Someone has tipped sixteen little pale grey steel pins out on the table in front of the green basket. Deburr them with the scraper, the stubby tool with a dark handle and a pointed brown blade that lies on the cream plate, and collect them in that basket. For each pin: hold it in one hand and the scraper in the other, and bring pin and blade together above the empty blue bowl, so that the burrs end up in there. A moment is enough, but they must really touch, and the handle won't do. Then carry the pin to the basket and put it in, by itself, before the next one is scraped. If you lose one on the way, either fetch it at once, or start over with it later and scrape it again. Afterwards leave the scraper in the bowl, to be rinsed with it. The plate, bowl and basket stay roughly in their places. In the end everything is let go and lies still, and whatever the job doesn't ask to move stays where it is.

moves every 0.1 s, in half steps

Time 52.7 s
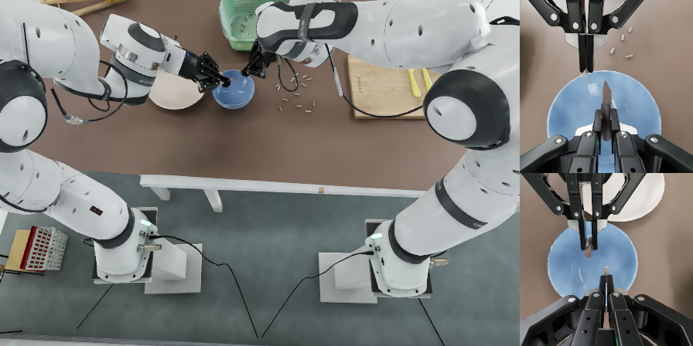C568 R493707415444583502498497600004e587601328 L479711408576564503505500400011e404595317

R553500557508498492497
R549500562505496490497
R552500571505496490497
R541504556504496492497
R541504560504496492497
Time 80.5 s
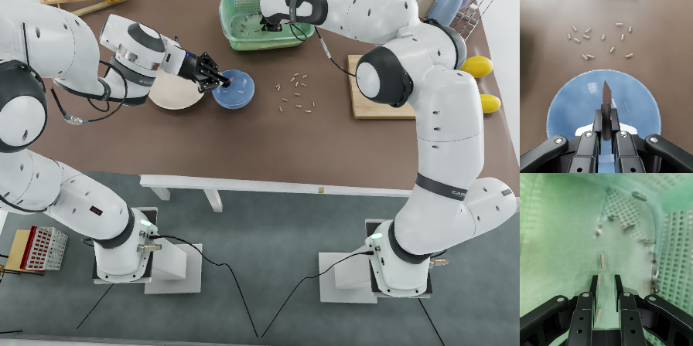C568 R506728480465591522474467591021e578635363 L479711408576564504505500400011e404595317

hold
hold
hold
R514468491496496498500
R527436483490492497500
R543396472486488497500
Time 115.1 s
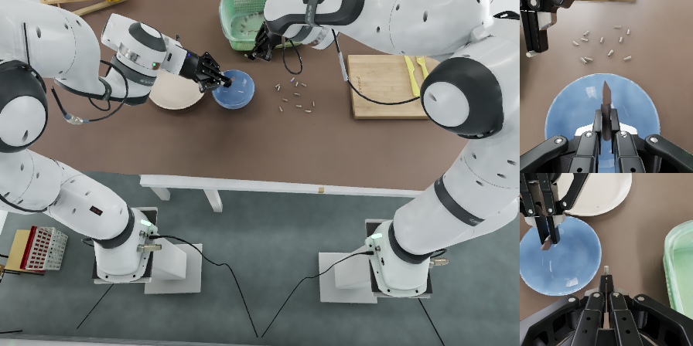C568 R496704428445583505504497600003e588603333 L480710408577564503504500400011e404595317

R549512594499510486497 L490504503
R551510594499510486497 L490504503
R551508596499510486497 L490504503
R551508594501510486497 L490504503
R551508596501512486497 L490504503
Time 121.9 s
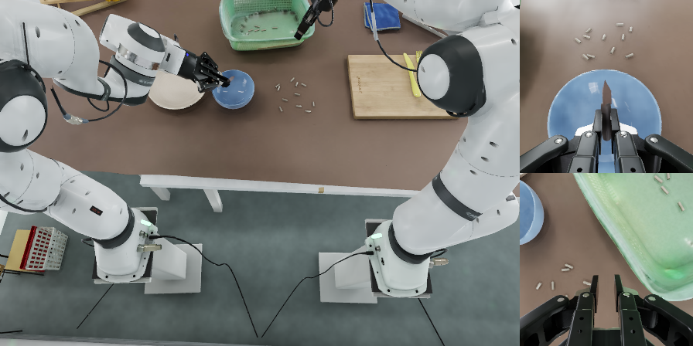C568 R533702444460591491540526588020e593606341 L479711408576564504505499400011e404595317

R540490382482500509500
R531490402486498509500
R529506406490500503500
R526520413492500498500
R522532415494500494500
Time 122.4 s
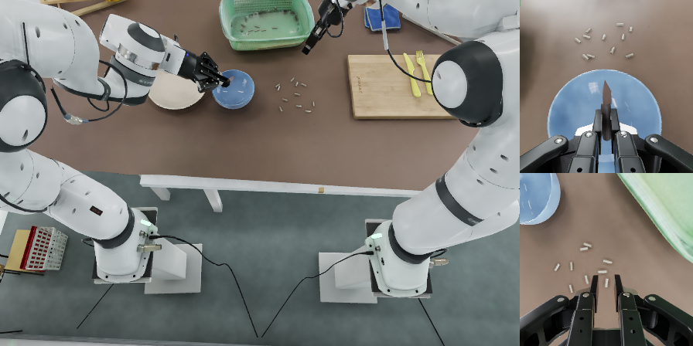C568 R538704431461591484542533585020e596602334 L479711408576564504505499400011e404595317

R518526431496502496500
R513526447499502490500
R512526457503504484500
R508524464505504480500
R506522466505502482500
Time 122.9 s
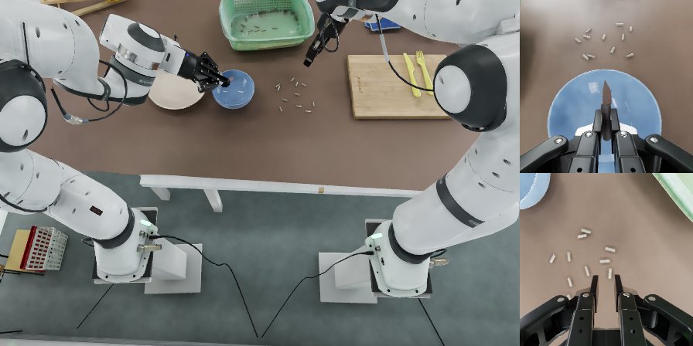C568 R540711426468593485546530584020e595601332 L479711408576564504505500400011e404595317

R506514468503502486500
R509512472503502486500
R511512473503504484500
R511512473505504482500
R509514474505504482500
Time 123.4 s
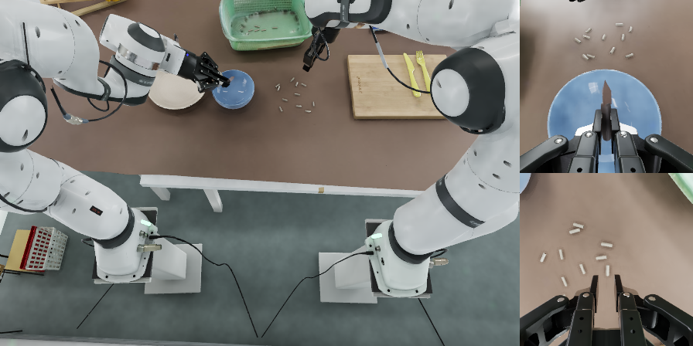C568 R540715425478597487551523583020e594601332 L479711408576564504505500400011e404595317

R507512476503502486500
R507506478502500492500
R509502480
R511500483
R511500483
R511500483
R511500483
R511500483
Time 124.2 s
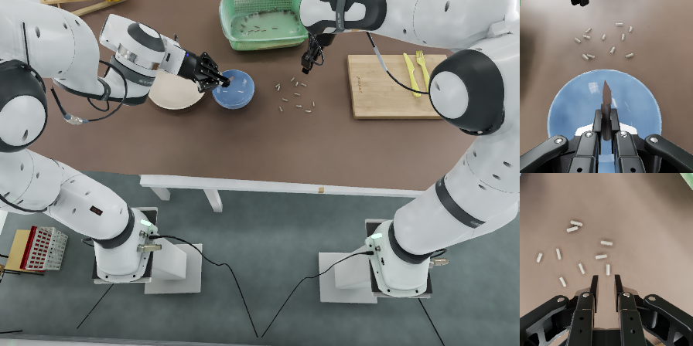C568 R540716424482598488552520583020e593601332 L479711408576564504505500400011e404595317

R509498484
R507496486
R505494490
R504494494
R502496498
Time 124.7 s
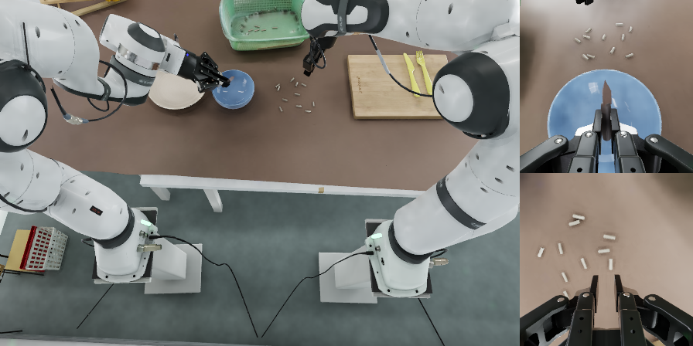C568 R541716422482598488552519583020e594600330 L479711408576564504505500400011e404595317

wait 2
R498502504
R498502502
R498502502
R498502502
R498502502
R498502502
R498502502
R498502502
R498502502
R498502502
R498502504
R498524500506500492500
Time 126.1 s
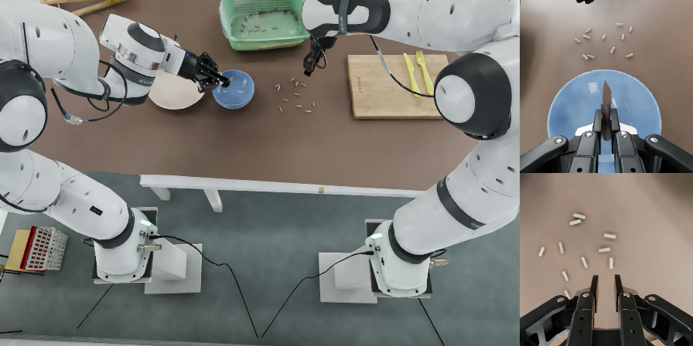C568 R541715422483598489552519583020e594600329 L479711408576564504505500400011e404595317

R500544498509500486500
R496560494511500481500
R493562490511500483500
R492552492507500486500
R496542494509502486500
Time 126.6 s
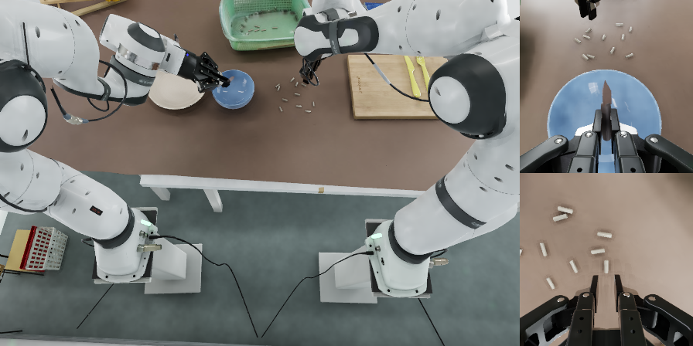C568 R541724421493600496553507584020e592601330 L479711408576564504505500400011e404595317

R498534498509502486500
R498528500509502488500
R498524500506500492500
R500522500
R502520504
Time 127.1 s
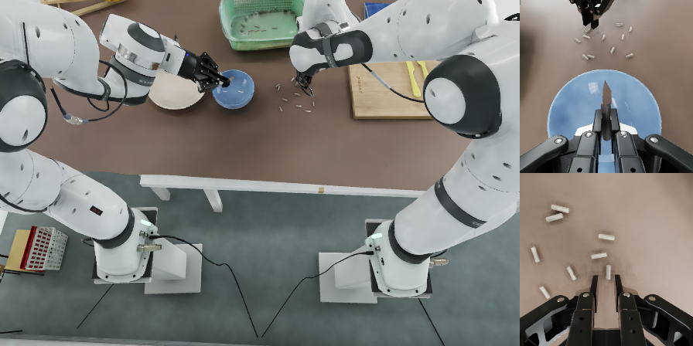C568 R541728420499600500554501584020e590602331 L479711408576564504505500400011e404595317

R504520506
R504518506
R502518504
R502514504
R500510502
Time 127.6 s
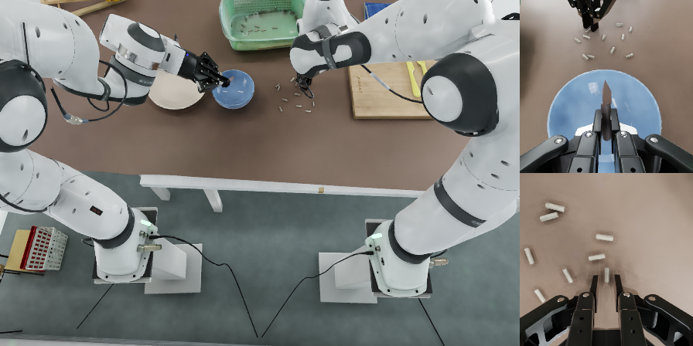C568 R541730420499600500554501584020e590602332 L479711408576564504505500400011e404595317

R500508502
R500506502
R500506504
R502506504
R500506502
R500506502
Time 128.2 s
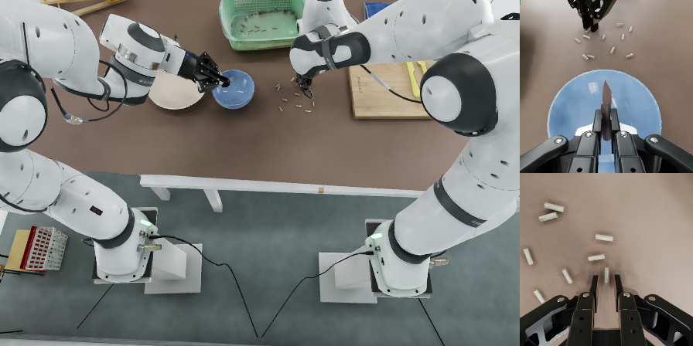C568 R541731420499600500554501584020e590602332 L479711408576564504505500400011e404595317

R500506502
R502506502
R502506502
R500504502
hold
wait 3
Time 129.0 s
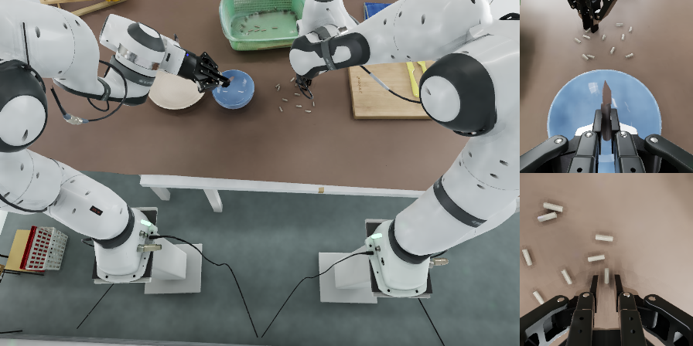C568 R541731420500600500554500584020e590602333 L479711408576564504505500400011e404595317

hold
R500502502500502500486
R500502502500502500486
R500502502500500500481
R500502502500500500493
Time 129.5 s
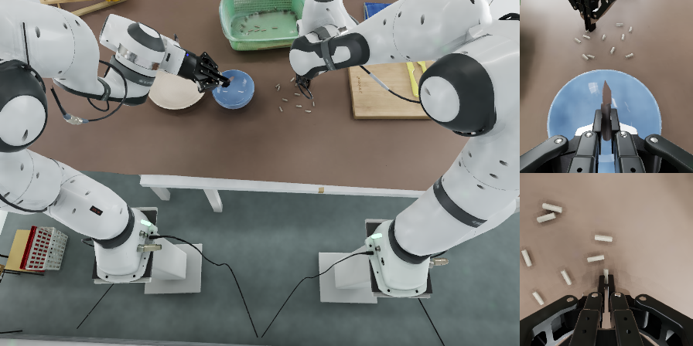C568 R541731420500600500554500584005e589602333 L479711408576564504505500400011e404595317

R500502502500500500495
R500500502
R500494502
R500488502
R486468497501488510497
R472448493499478522497
R445436485499472528497
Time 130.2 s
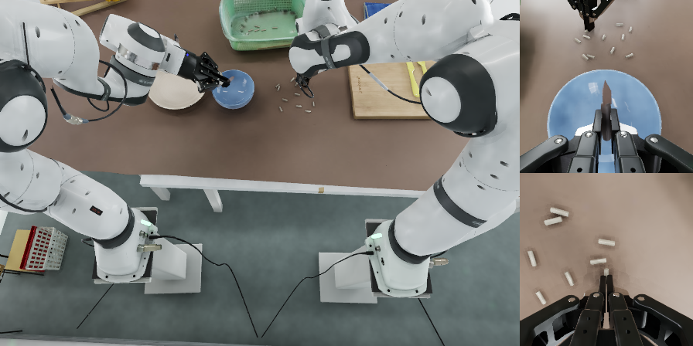C568 R539729421496600500550502587004e590602332 L479711408576564504505500400011e404595317

R429432476500470530497
R416434470502472530497
R439452475501480522497
R439458475501480522497
R435458475501478524497
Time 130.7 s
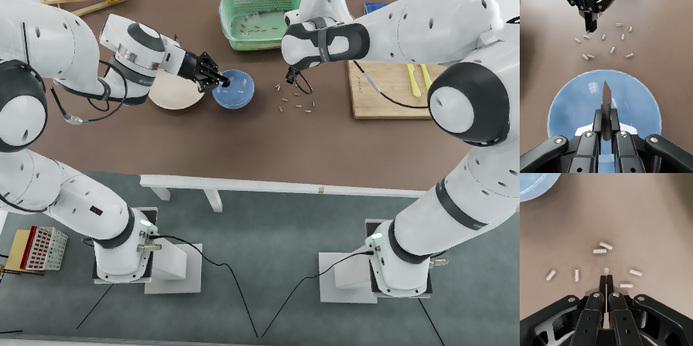C568 R526721417482598500536506593004e590600328 L479711408576564504505500400011e404595317

R422454472501476528497
R441458477501482522497
R437456477503482524497
R429456476505480526497
R416454472505476528497
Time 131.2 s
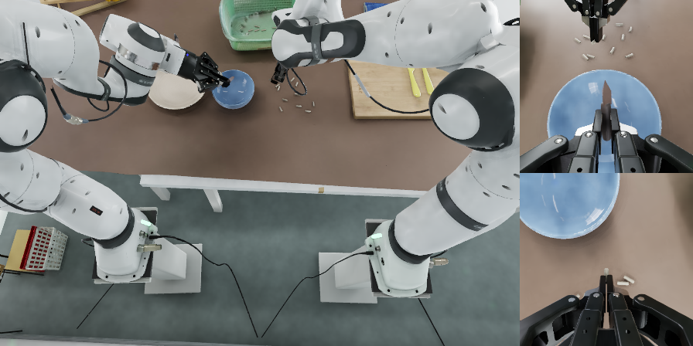C568 R512716413470595500524508597004e590599326 L479711408576564504505500400011e404595317

R437462475503480522497
R433464477505480524497
R427466482507478526497
R423468484507478528497
R441474487505484522497
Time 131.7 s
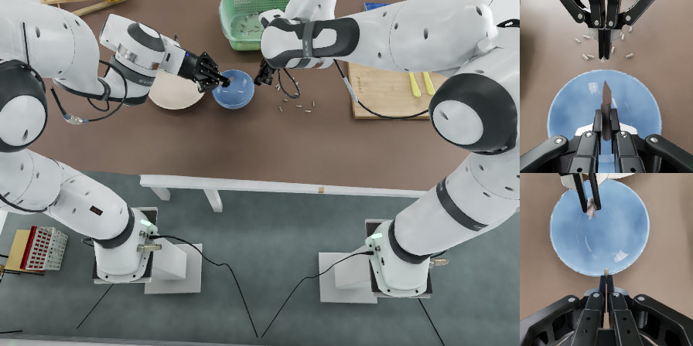C568 R500712409458591499511506599004e589599325 L479711408576564504505500400011e404595317

R448480495505482524497
R450484501507480526497
R450488503507480526497
R456492504507484522497
R460490506505488518497
